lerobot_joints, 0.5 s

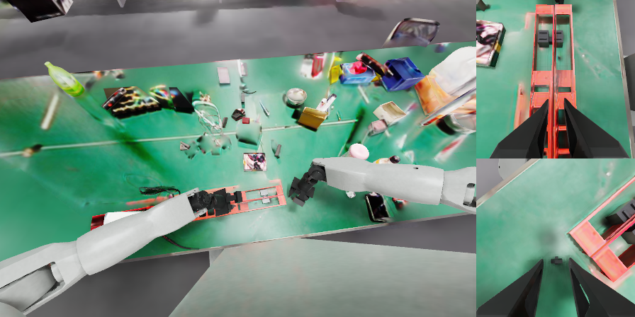R joints -39 -62 91 99 18 14 53, 286 -245 25, -33 27 -90, 63 77 0, 42. L joints 25 53 -79 -110 15 27 24, 294 55 65, 1 -57 -82, -100 -2 0, 25. Torso joints -274. Base. Head -8 66. Camera 168 50 848, 40 -6 -91, -14 -99 0
{"right_j1.pos": -38.8, "right_j2.pos": -61.6, "right_j3.pos": 91.3, "right_j4.pos": 99.3, "right_j5.pos": 17.8, "right_j6.pos": 14.4, "right_j7.pos": 52.9, "right_grip.pos": 46, "left_j1.pos": 24.7, "left_j2.pos": 53.3, "left_j3.pos": -79.2, "left_j4.pos": -109.9, "left_j5.pos": 14.7, "left_j6.pos": 27.2, "left_j7.pos": 24.3, "left_grip.pos": 28, "t1.pos": -273.9, "forward.pos": 0.0, "left.pos": 0.0, "turn_left.pos": 0.0, "pan.pos": -7.8, "tilt.pos": 65.9}

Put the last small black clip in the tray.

{"right_j1.pos": -36.5, "right_j2.pos": -60.7, "right_j3.pos": 89.0, "right_j4.pos": 97.8, "right_j5.pos": 19.4, "right_j6.pos": 15.7, "right_j7.pos": 52.9, "right_grip.pos": 47, "left_j1.pos": 24.7, "left_j2.pos": 53.3, "left_j3.pos": -79.2, "left_j4.pos": -109.9, "left_j5.pos": 14.7, "left_j6.pos": 27.2, "left_j7.pos": 24.3, "left_grip.pos": 29, "t1.pos": -273.9, "forward.pos": -0.1, "left.pos": 0.0, "turn_left.pos": 0.0, "pan.pos": -7.8, "tilt.pos": 65.8}
